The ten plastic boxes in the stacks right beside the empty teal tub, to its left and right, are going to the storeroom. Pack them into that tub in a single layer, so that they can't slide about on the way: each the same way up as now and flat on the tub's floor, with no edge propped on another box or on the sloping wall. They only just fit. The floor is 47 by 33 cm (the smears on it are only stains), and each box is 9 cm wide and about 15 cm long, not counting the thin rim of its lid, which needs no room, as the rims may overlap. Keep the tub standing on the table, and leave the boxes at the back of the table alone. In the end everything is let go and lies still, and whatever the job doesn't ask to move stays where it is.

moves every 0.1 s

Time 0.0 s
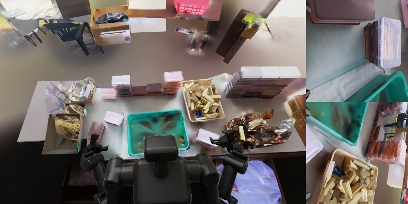C563 R617785332463558573589500545106e596766220 L401819319518582554595499469107e441776223

R503501498499500499500e504497498
R510503493496499495500e513489493
R520506487492497491500e527476487
R527507482488495487500e540462484
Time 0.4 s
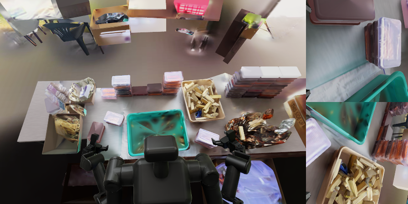C563 R622787329467565568588496547106e603760218 L401819319518582554595499469107e441776223

R532507480486493483500e548449485
R531506482484490481500e553439491
R527507486482487481500e555432502
R519508492482484482500e555430515
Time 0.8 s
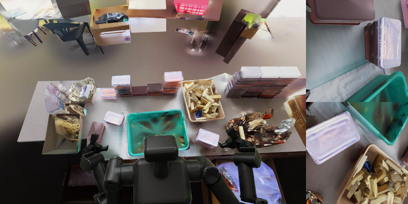C563 R633789324477585548577486562106e623737218 L401819319518582554595499469107e441776223

R509512498483482485500e550432528
R498518502483481488500e544438540
R488523504484481490500e537449549
R479527504486481493500e529462552
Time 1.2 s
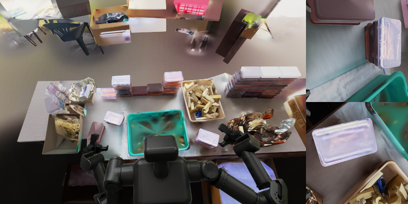C563 R631796326483595525557489582106e639715233 L401819319518582554595499469107e441776223

R473530502488483497500e521474551
R472529499489486499500e515484545
R477523497492489500500e509492535
R485515498495494500500e505496521
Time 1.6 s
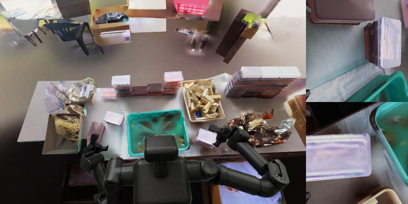C563 R621805326482598509541499591106e645709248 L401819319518582554595499469107e441776223

R494507498498498500500e502498509
R499502500
hold
hold
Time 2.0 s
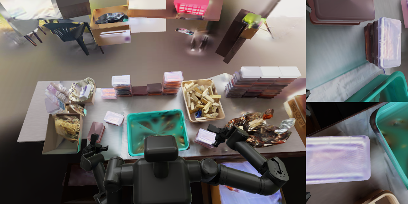C563 R621806326482598508540500592106e645709250 L401819319518582554595499469107e441776223

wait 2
Le499500500
L498500502e494498499
L497501503500502500500e488496498
L495502504500503500500e482494497
L493503505500504501500e477491497
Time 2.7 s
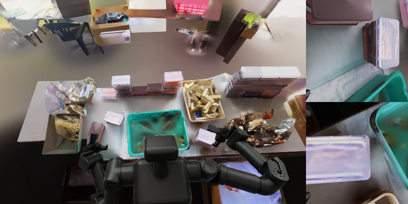C563 R621806326482598508540500592106e645709250 L400819321520582554594499467107e436774223

L491503506499504501500e472488497
L490503506499504500500e467485498
L489503506498504500500e464482499
L488503505498504500500e461478500
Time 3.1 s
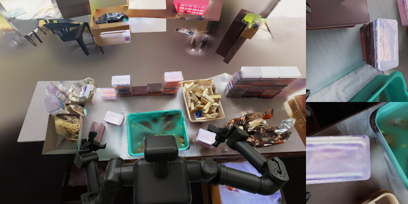C563 R621806326482598508540500592106e645709250 L397820325524582553592498462107e423768222

L488503506497504500500e459475503
L487504505496504501500e458472506
L487503506495503501500e458469509
L486503505494502500500e459466513
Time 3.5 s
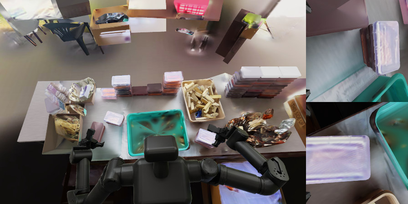C563 R621806326482598508540500592106e645709250 L392820328527583549591495459107e407757225

L485503505494501500500e460463516
L484503505493500501500e463461520
L484502505492499502500e466460524
L483500505492498503500e469460527
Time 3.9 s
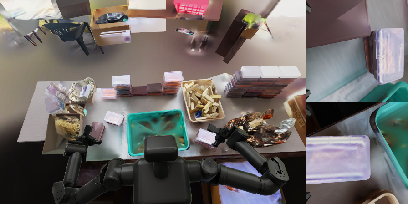C563 R621806326482598508540500592106e645709250 L387821331526587542592491461107e392742233

L483500505491498503500e473460530
L484499506491497503500e477461533
L484498508492496504500e482463535
L485498509492496505500e486465536
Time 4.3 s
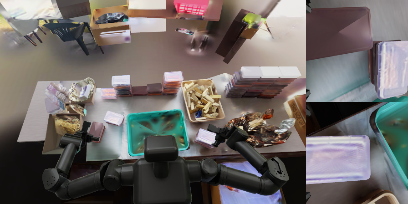C563 R621806326482598508540500592106e645709250 L382820334521592534594490468107e384727245

L487497510492496506500e490467537
L488496511493496506500e493469537
L489496510493496506500e497472535
L490497510494496506500e499476533
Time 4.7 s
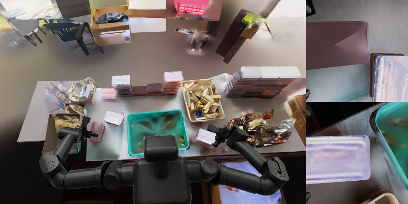C563 R621806326482598508540500592106e645709250 L377818339513595527597494476107e381716259

L493498509494497506500e501480530
L494498508495497505500e503482528
L495494511497497505500e503485524
L496495510498498504500e503489518
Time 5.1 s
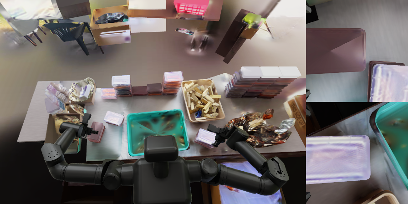C563 R621806326482598508540500592106e645709250 L376817343506598521598498481107e382709269

L498497506498499503500e503492514
L498499502e502496509
Le501498504
hold
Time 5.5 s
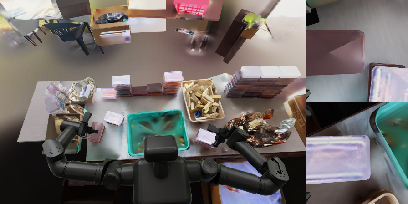C563 R621806326482598508540500592106e645709250 L375816343504598520598500481107e382707272

L499499502
L499499502
hold
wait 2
L501505502500499500500
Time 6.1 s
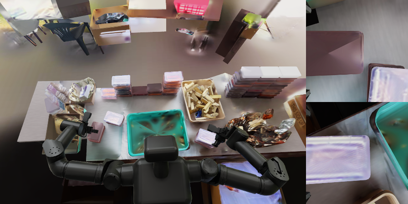C563 R621806326482598508540500592106e645709250 L375816344504598520598500482107e383707273

L502510504
L501513503
L501514503499499500500
L501514503
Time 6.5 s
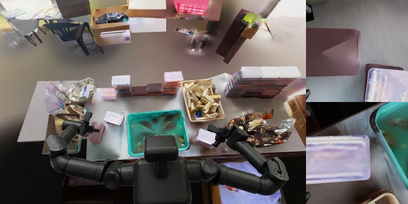C563 R621806326482598508540500592106e645709250 L376821346504598521599499483107e384707278

L501514502499499501500
L501514502
L501514502499499500500
L501514501
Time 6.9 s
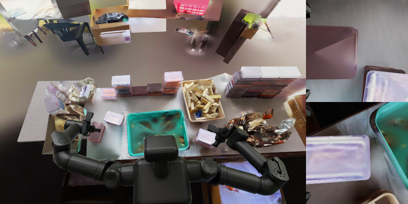C563 R621806326482598508540500592106e645709250 L376826348503598520599500485107e386708283

L501514501
L501514500
L501515499
L501514498
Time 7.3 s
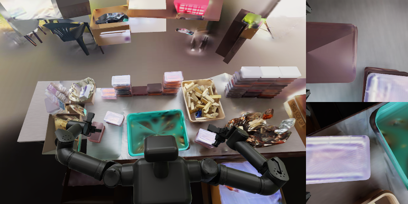C563 R621806326482598508540500592106e645709250 L377831349503598520599500485107e387710286

L501513498
L500510499
L500509498
L500504499500500500468
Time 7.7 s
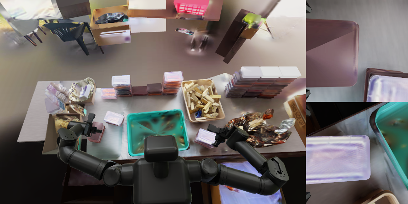C563 R621806326482598508540500592106e645709250 L377834348503598520599500485104e388712288

L501500499500500500468
L501499500500500500475
L501499499500500500485
L500492499500500500485
